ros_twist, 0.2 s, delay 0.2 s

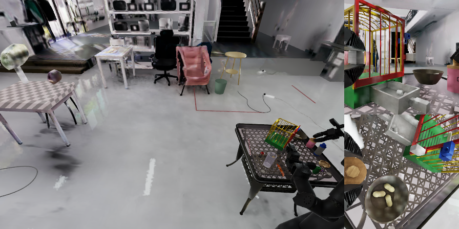R 418 -243 96, 47 44 -77, 68 -73 -1, 44. L 414 40 100, 80 -60 0, 0 0 -100, 22. Camera -163 1197 1055, 77 -23 -59, -29 -96 0

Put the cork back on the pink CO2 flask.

right_twist: {linear: {x: -0.070, y: -0.056, z: 0.120}, angular: {x: 0.01, y: -0.01, z: -0.01}}
right_gripper: {position: 0.044}
left_twist: {linear: {x: 0.000, y: 0.000, z: 0.000}, angular: {x: 0.00, y: 0.00, z: 0.00}}
left_gripper: {position: 0.000}
